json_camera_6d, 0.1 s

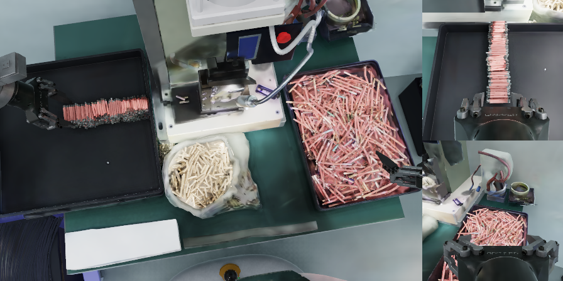R 359 -2 884, -37 -53 76, 90 -42 13, 102. L -305 -59 1003, 42 21 89, 16 94 -29, 52. Camera 1012, 0 -30 -95
{"right": {"position": [0.359, -0.002, 0.884], "rotation": [-0.253, -0.734, -0.631, 0.895, -0.424, 0.135], "gripper": 0.102}, "left": {"position": [-0.305, -0.059, 1.003], "rotation": [0.894, -0.267, -0.360, 0.162, 0.942, -0.295], "gripper": 0.052}}

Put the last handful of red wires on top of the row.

{"right": {"position": [0.359, -0.002, 0.884], "rotation": [-0.253, -0.734, -0.631, 0.895, -0.424, 0.135], "gripper": 0.102}, "left": {"position": [-0.306, -0.060, 0.990], "rotation": [0.895, -0.267, -0.359, 0.162, 0.942, -0.295], "gripper": 0.053}}
